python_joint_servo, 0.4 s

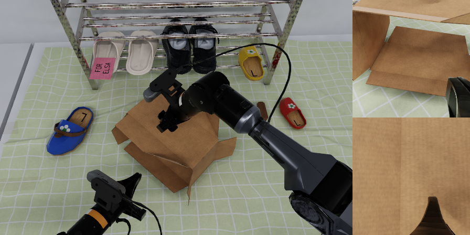R joints 41 119 -116 3 63 -6, 392 53 184, 31 32 -90, 72 -69 0, 50. L joints -33 64 -6 3 -33 -2, 242 143 131, 78 -52 -36, -55 -83 1, 0. Camera 6 50 777, 54 -2 -84, -3 -100 0
right.servo_j([0.711, 2.080, -2.019, 0.056, 1.103, -0.099])
right.gripper.move(0.050)
left.servo_j([-0.581, 1.115, -0.113, 0.045, -0.580, -0.029])
left.gripper.move(0.000)

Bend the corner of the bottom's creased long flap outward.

right.servo_j([0.718, 2.126, -1.961, 0.049, 1.125, -0.086])
